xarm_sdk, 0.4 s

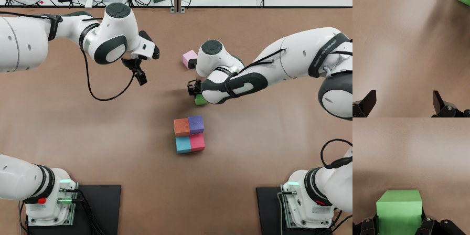R 411 -106 40, 0 0 -100, 13 -99 0, 59. L 427 180 180, -1 0 -100, -84 -55 1, 89. Camera -86 7 1022, 36 1 -93, 1 -100 0
right.set_servo_cartesian([410.9, -105.7, 40.2, -180.0, 0.1, 7.6])
right.set_gripper_position(558)
left.set_servo_cartesian([426.6, 179.9, 180.4, 179.6, 0.5, -56.9])
left.set_gripper_position(849)

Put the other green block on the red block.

right.set_servo_cartesian([409.5, -107.1, 49.1, -179.9, 0.0, 7.6])
right.set_gripper_position(174)
left.set_servo_cartesian([426.6, 179.9, 180.4, 179.7, 0.5, -56.9])
left.set_gripper_position(850)
